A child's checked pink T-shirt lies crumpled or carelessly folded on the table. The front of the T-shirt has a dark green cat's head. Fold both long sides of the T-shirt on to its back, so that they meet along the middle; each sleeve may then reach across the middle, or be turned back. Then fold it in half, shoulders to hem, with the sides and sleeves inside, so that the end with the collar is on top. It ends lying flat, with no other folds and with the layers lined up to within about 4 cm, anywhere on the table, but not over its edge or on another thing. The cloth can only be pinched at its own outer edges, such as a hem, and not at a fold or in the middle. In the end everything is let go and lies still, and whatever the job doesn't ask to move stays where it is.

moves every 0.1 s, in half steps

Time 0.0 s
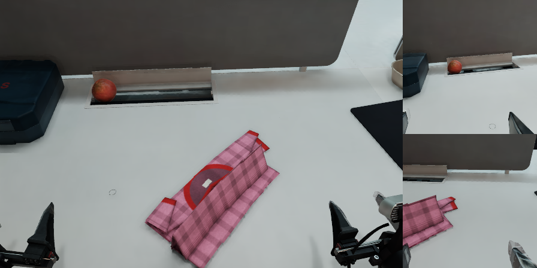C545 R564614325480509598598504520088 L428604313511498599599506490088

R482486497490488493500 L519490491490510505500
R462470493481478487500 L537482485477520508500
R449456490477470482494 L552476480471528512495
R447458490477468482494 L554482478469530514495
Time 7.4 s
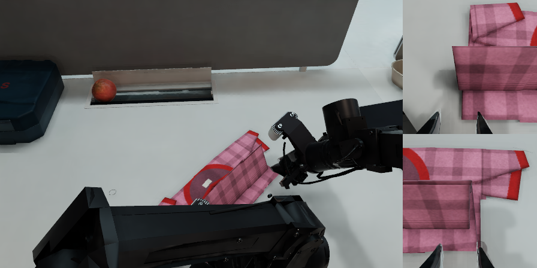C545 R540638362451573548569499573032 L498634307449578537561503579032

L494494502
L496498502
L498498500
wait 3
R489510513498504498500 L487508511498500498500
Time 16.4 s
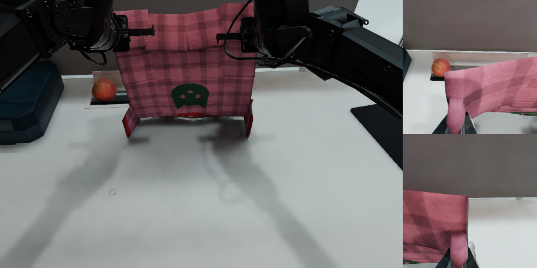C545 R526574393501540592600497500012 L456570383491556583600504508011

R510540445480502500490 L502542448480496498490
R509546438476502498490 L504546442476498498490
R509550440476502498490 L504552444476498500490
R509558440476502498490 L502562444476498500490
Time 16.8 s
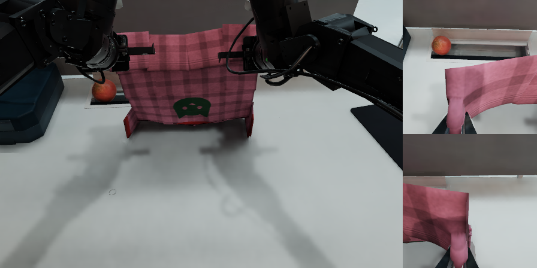C545 R527581383502551586600496501012 L456577374491565575600504509011

R509566438474502498490 L503568440474498498490
R508548454482502501490 L503550458480498498490
R508548454482500501490 L503548460482498499490
R506554450480500500490 L504558454480498498490
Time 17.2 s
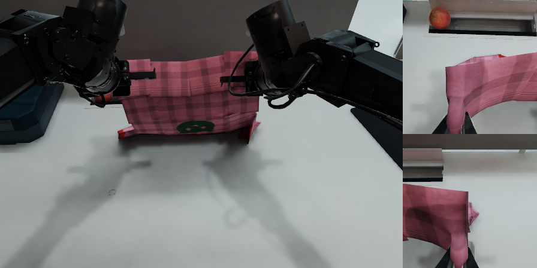C545 R528590374502560580600495501012 L457586366491573567600504509011

R504566442476500498490 L504568444476500498490
R505552456482502499490 L503550458482500499490
R508550454482502499490 L501550458482498501490
R508554448480502500490 L502556452482498501490
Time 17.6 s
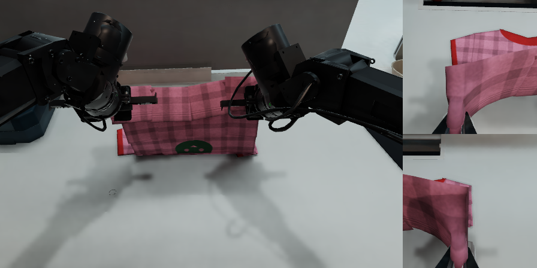C545 R528600366503568573600495501012 L457595358492580559600504508011

R507564438476500500490 L504568444476498500490
R506550454482500499490 L503550458482498501490
R508546450480502498490 L502546454480498498490
R508550442476502498490 L500550444476498498490
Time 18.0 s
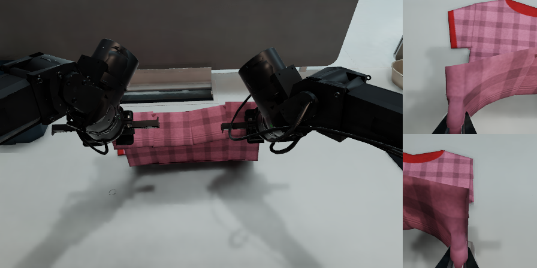C545 R528608357503576565600494502012 L458604350493586550600504508011

R509560431470502498490 L503560434470500500490
R510544449478502498490 L502544452478500502490
R510540447476502498490 L500540448476498500490
R511542437472502498490 L501544438472498500490
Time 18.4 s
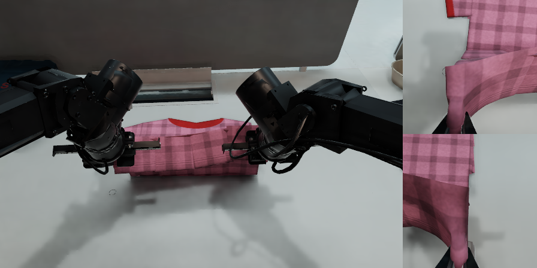C545 R529616348504584555600494502012 L459611341494592539600503507011

R512554423466500495490 L502554424466498501490
R512556417464502495490 L502554422464498501490
R512552417464502495490 L500550420464498501490
R512548419466502497490 L500548422466498501490
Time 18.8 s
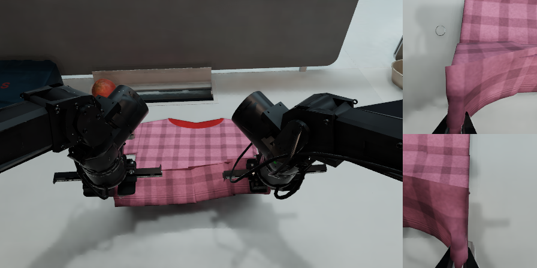C545 R530624335505592538600493504012 L460619329495598521600504507011

R514548421464502495490 L500550422464498501490
R514550419462502495490 L500550422462498501490
R513544429464502495490 L499544430464500501490
R515552429460502493490 L499550432460500501490
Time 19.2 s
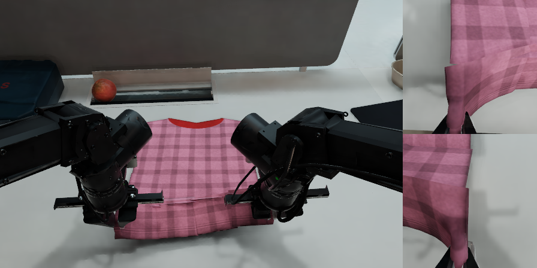C545 R530632324505598520600494505012 L461627319497600503600503506011

R513554433458502493490 L499554434458500501490
R514544443464502493490 L496542446466498503490
R514536451466502495490 L496536454466500503490
R513536457468502496490 L493536459466500503490
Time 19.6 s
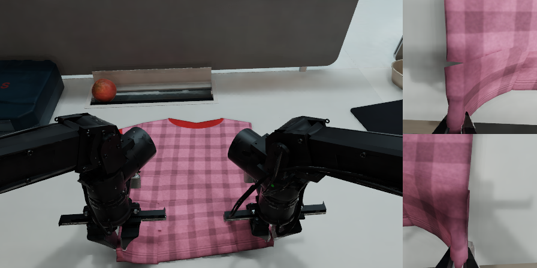C545 R530639316506600503600494505012 L462634312498599485600503506011

R515538457466502493490 L493536457466500503490
R515526463474500494490 L495524463474500502490
R515520467476500494490 L494520467476500502490
R512518471476500494490 L492520471476500504490
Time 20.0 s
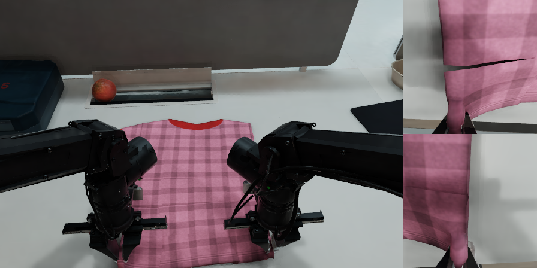C545 R531644313507599491600493505012 L462639309499597474600502506011

R512520471476500494490 L492520471476500504490
R512514473478500496490 L494516473476502502490
R512512473480500496490 L496514474478502502490
R512512473480500494490 L494514473478500502490
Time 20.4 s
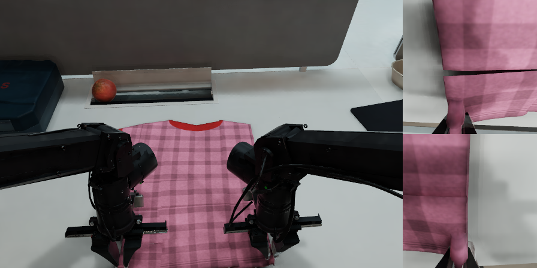C545 R531647311508598483600493506012 L462642308499594466600502505011

R512512473480500494490 L494512471478500504490
R512508477484500497520 L494506475482500503521
R512502479488500497520 L494500479486500503521
R510498481490500495517 L493498481490500503516
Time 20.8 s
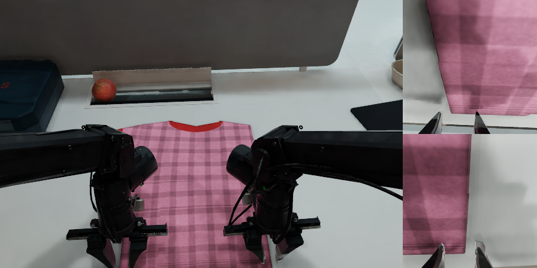C545 R531648310508598480600493507030 L462644307500593462600502506030

R510498481490502495500 L493500481490500505500
R511498481490502495500 L493500481490500505500
R511500481490502495500 L493500481490500505500
R509500485492500497500 L495500486492500503500
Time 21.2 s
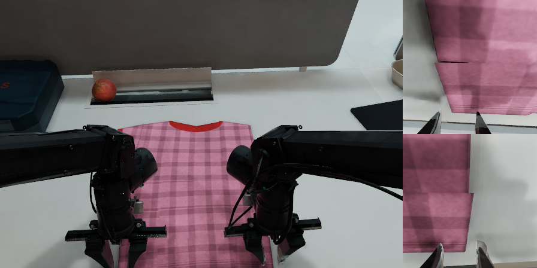C545 R532648309509597478599492507031 L461644306499592460600504505031

R507500488494500498500 L497500492
R504500494 L498500494
R502500496
hold
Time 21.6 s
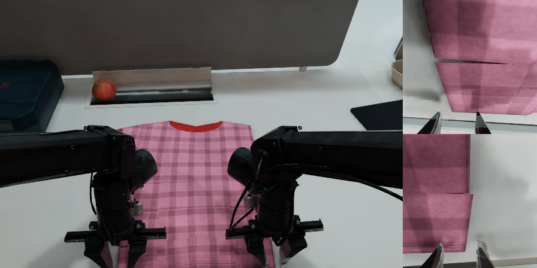C545 R532648308510596476599491507031 L461644305498591459600504505031

hold
hold
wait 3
R500462502 L500462502
R500422502 L500424504
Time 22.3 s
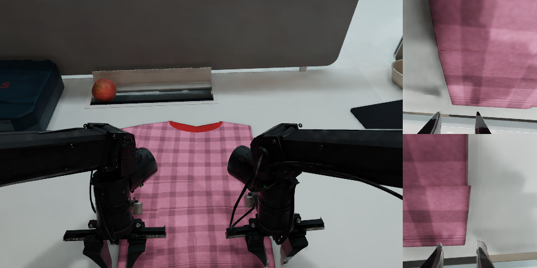C545 R532644308510596475599491507031 L461640305498591458600505505031

R503412514510500503500 L499412516512500501500
R510426523518500503500 L496420524520500504500
R527454542526500502500 L493446542530502504500
R537472561532498500500 L490462557536502505500
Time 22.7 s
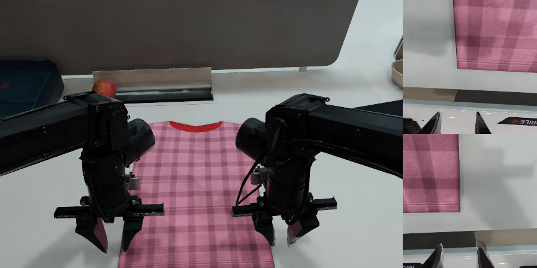C545 R535632313508599485600493506031 L461627310497595469600504504031

R534484559528498500500 L492478554532500504500
R533490561528496500500 L493484560532500502500
R537490565528496502500 L493486566534500503500
R537490567530496502500 L495484568534500503500
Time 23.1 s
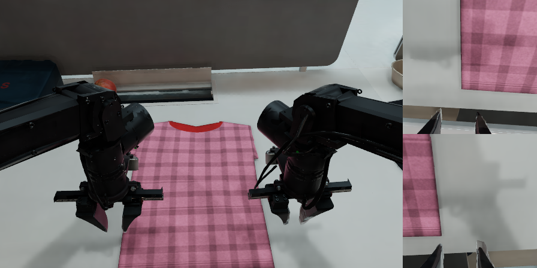C545 R542631323507600500600493505031 L460625319495599485600506505031

R539488571534496503500 L495486570538502503500
R539488573536496501500 L494490574542502501500
R527488560530496500500 L495494560534502501500
R529490562532496500500 L493496562534502501500
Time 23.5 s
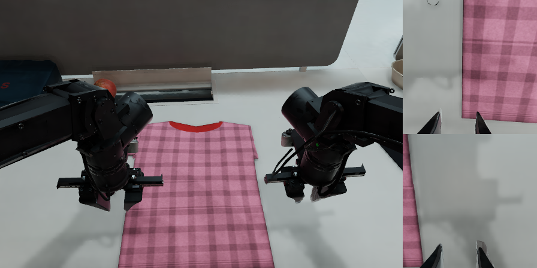C545 R549630334506598517600493505031 L459624328494600504600506504031

R533488569536496503500 L493496568540502503500
R528488558530498502500 L495492560536502503500
R529486564532498500500 L495490564538500503500
R533488569536496501500 L495492570540502501500
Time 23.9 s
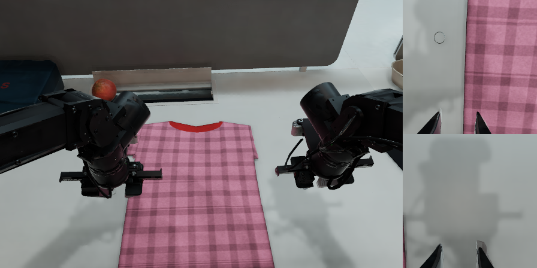C545 R554629343504595532600494506031 L458625336492597522600507504031

R525488560532498502500 L495492560534502501500
R527486564534498501500 L497492564538502501500
R533486573538496503500 L494496572542500503500
R525486562532496502500 L495494562536500503500
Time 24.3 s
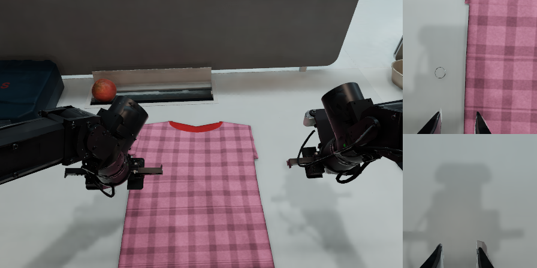C545 R561630353503588548600494505031 L458627344492591540600507504031

R525484562532498502500 L495496564536500501500
R521486560532496502500 L495502562536500501500
R527488560532498502500 L495500564538500501500
R515486545524498500500 L498492548528500502500
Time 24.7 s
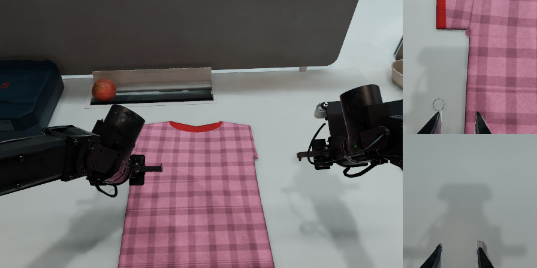C545 R566630361502580560600494505031 L457630351492584554600507504031

R509488539520498500500 L499494540524500502500
R509490537520498502500 L497496538522498502500
R513492537520498502500 L495500538522498500500
R512488533518500501500 L495496536520498500500
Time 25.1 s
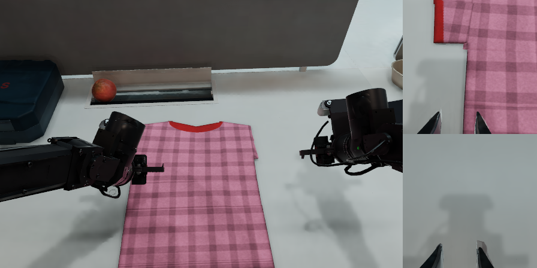C545 R568630365501575566600494505031 L457633355492579561600507504031

R508486531516498501500 L495492534518498499500
R508488529514498501500 L498490530518498501500
R508490527514498501500 L498492528518498501500
R508490527514500501500 L498492528516498501500
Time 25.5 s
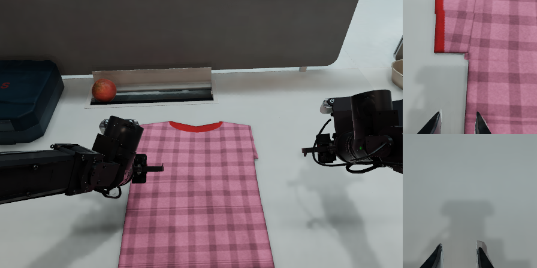C545 R570630368500572569600495506031 L457634358491576565600508504031

R506488525514500499500 L498490526514498501500
R502488520512500499500 L496488520512498501500
R501486514510500501500 L497486516510498501500
R501486512508500501500 L497486514510498499500
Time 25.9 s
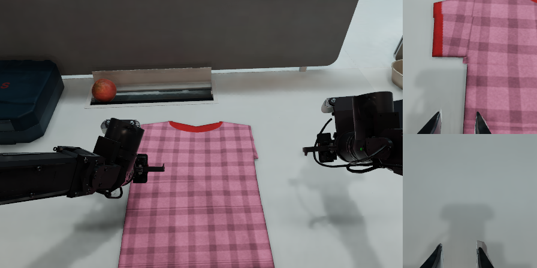C545 R570630370500570571600494506031 L457635359492574567600508504031

R499488512506500500500 L497486514508498499500
R499486512506500500500 L497484514508498499500
R499488510506500500500 L497486512506498500500
R499490508 L499488510
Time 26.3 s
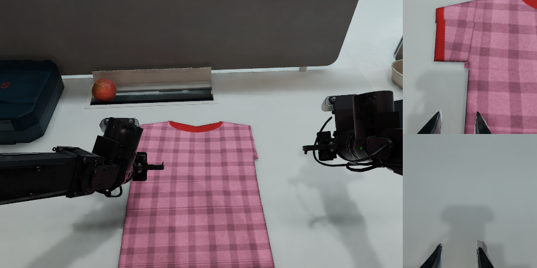C545 R570629371500569572600495506031 L456634360491573568600508505031

R500494504 L500492506
hold
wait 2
L504504522500502500500
L509506545502506500500
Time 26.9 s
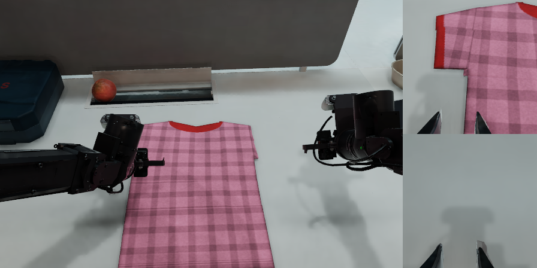C545 R570629371500569573600495506031 L457633362491572569600508505031

L511526543500508498500
L512542533498510498500
L509552517498508498500
L510550507500506498500
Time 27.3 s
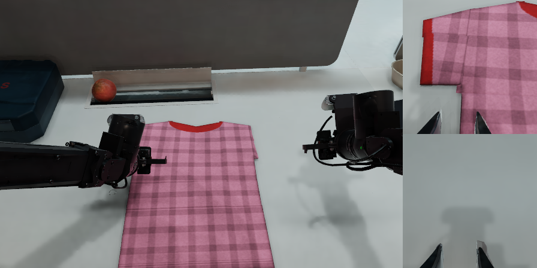C545 R570629371500569573600495506031 L457640369494571570600508501031

L506540500
L504534498
L504520498498502498469
L504512498498502498469
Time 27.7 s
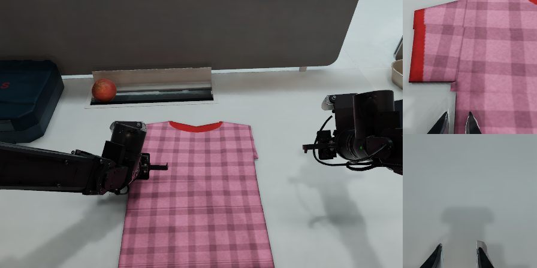C545 R570629371500569573600495506031 L458644369494571570600507501015

L504508496498502500482
L504508496498502500489
L502506496498502500489
L502506496498500500489
L506482496498500506490
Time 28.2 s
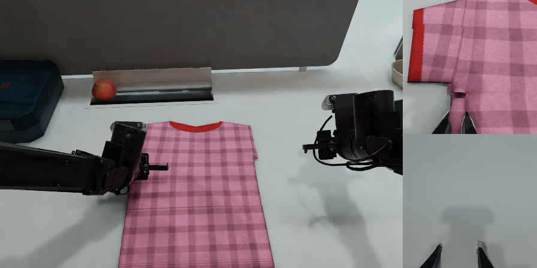C545 R570629371500569573600495506031 L458644369494571570600508500012

L508456497499500512490
L512442497499500516490
L512442499501500516490
L510456495499498516490
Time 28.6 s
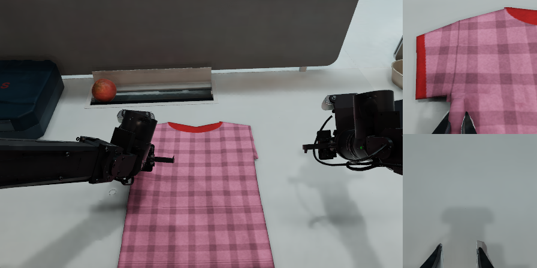C545 R570629371500569573600495506031 L461637369490571570599515499012

L502474494499498512490
L504478496499498510490
L506478496499498510490
L510476497501498510490
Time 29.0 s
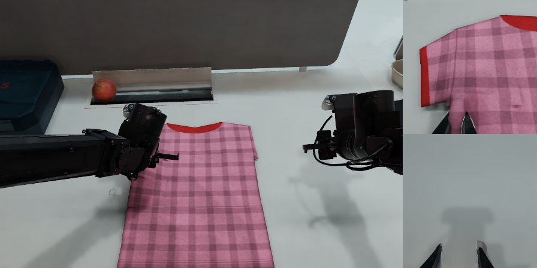C545 R570629371500569573600495506031 L463632369485570569598522499012

L508482497501498508490
L506486496499498508490
L506486498499498508490
L506488496499498508490
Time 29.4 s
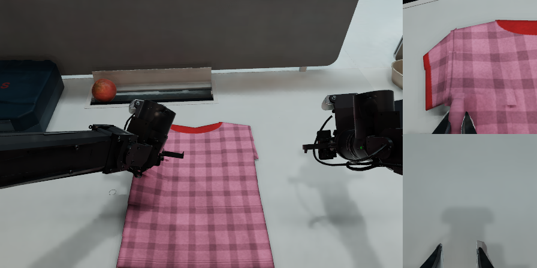C545 R570629371500569573600495506031 L465629369482570570597526499012

L504490496500498506490
L500494498
L498496500
L496498500
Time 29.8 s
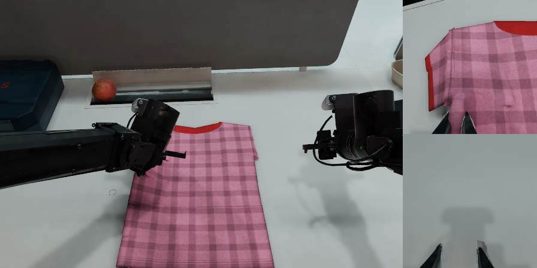C545 R570629371500569573600495506031 L466629368481569569596527499012

L496498500
L496498500
L496498500
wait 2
R502502500 L525484494499498516490
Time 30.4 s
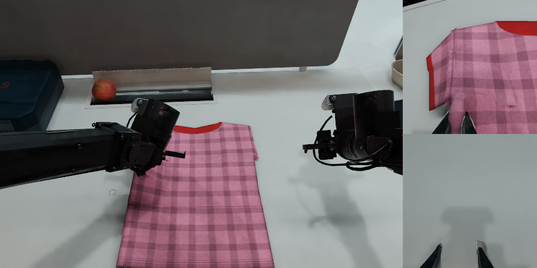C545 R570629371500569573600495506031 L466628369479569569596529500012

L549470488500496532490
L543476485500496528490
L541490483498494530490
L545494487495492536490
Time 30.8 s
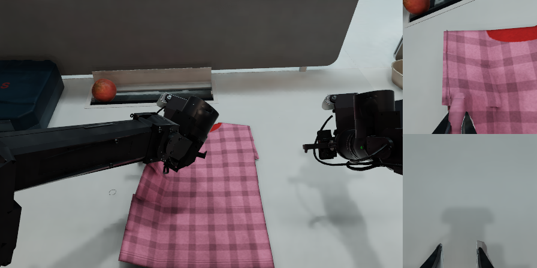C545 R570629371500568573600495505031 L477624368465564569589546502012

L537496487498496528490
L535508483496496526490
L531510494498494526490
L537514493498494528490
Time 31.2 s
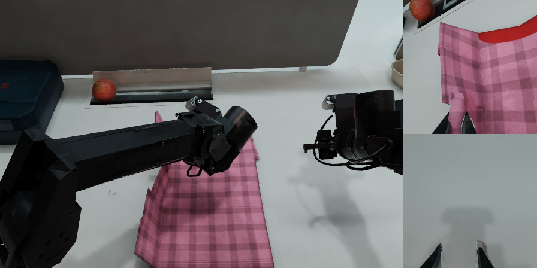C545 R570629371500568573600495506031 L486625367454558567580560502012

L523510488499498518490
L509510493499498516490
L508508501501496514490
L510514501499496516490
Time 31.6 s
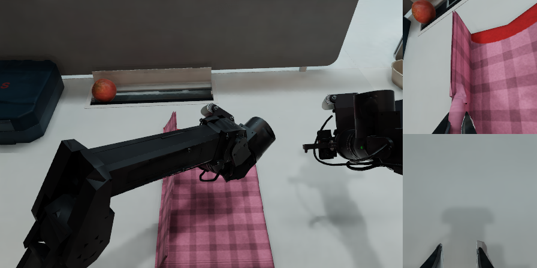C545 R570629371500568573600495506031 L490628366449554567574567502012

L512514495499498514490
L508508495499500512490
L506506496499500510490
L506506498499500510490
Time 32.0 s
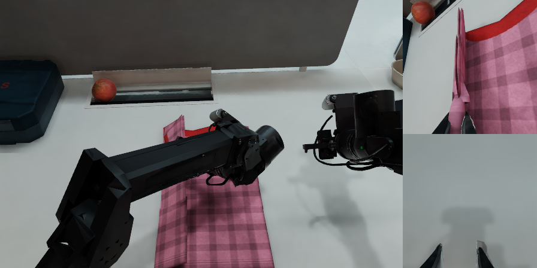C545 R570629371500568573600495506031 L493630366446552566570571502012

L508506497501498510490
L506504496501498510490
L500502496499500508521
L496498498500500504521
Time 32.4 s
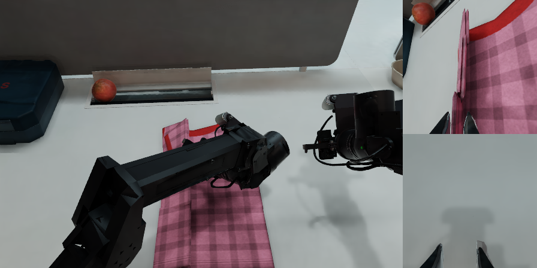C545 R570629371500568573600495506031 L495632366444550566568574502022

L494496500500500502516
L494496500
L494494500
L496492500
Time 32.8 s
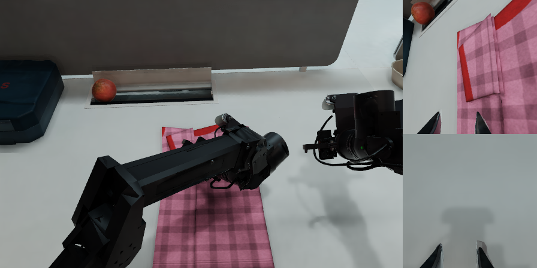C545 R570629371500568573600495506031 L494632366444550566567574501031

L496492500
L496494500
L498496500
hold
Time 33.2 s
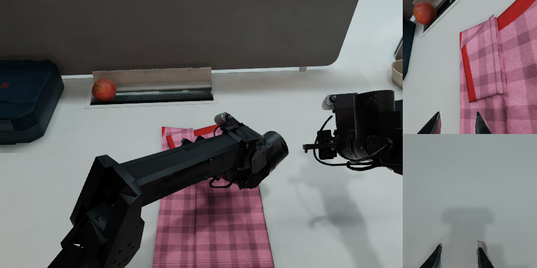C545 R570629371500568573600495506031 L494631366443550566567574502031

hold
hold
R498502500 L507474490500500494500
L512450479501500490500
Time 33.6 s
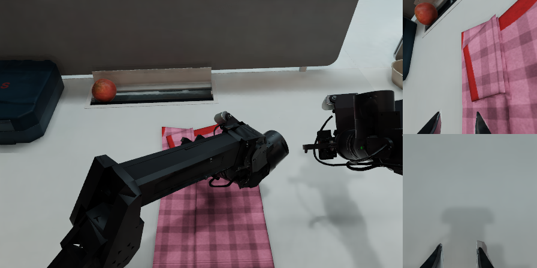C545 R570629371500568573600495506031 L494629365444550566567574502031

L483452483502502478500
L452470492500504468500
L451492508500502468500
R484504497 L448498518502502472500
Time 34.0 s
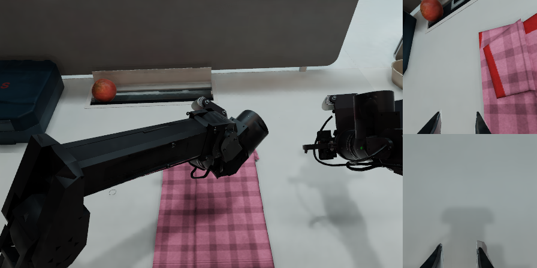C545 R570629371500568573600495506031 L484622364451556567577563503031

R468506496 L447506510500506476500
R458508495 L441502510500506474500
R460508497 L439496515502504474500
R462510497 L439498515502506474500
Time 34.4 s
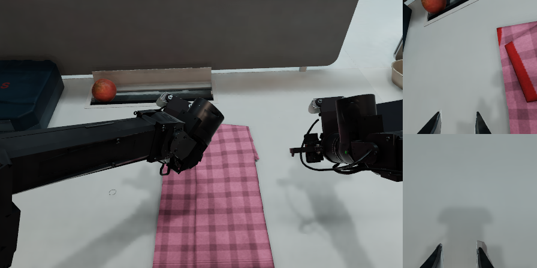C545 R563631370499568573600494507031 L470621364459562567585552503031

R462508497 L441502514500508476500
R460508495 L441502516502508474500
R462508495500504500500 L440502518502508474500
R462508497 L440502518502508474500
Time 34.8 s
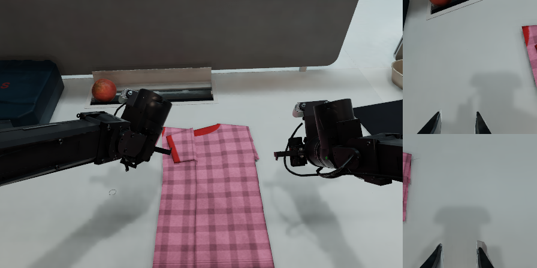C545 R555633369499569573600494507031 L455621366469567568591540502031

R458508497 L442500524502514476500
R452506498 L444502526502522478500
R462500499 L464502523503522482500
R460502499 L468502530503530490500
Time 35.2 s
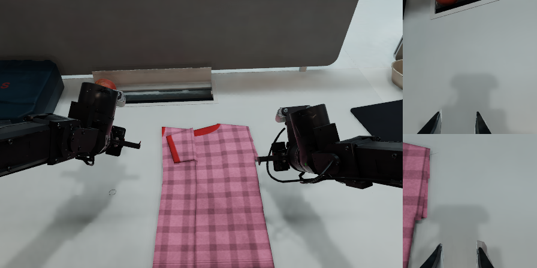C545 R548635368499569572600494507031 L443621369480569569595531497031

R454504498 L467502534504540496500
R464504499 L476500528504532498500
R470500500502504500500 L484500529506530500500
R468498502502506498500 L492500529504532498500
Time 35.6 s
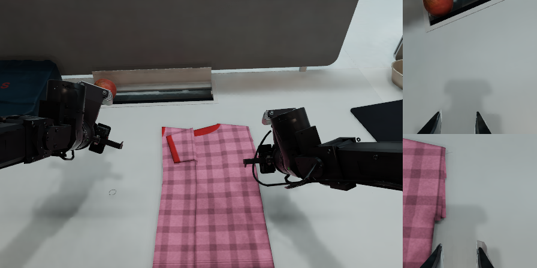C545 R540636368500569573600493506031 L436621374493569572593531480031

R466502499 L484504531504530498500
R476504498 L492504523504522498500
R486502499 L502502522504522498500
R486500499 L506502525504522496500
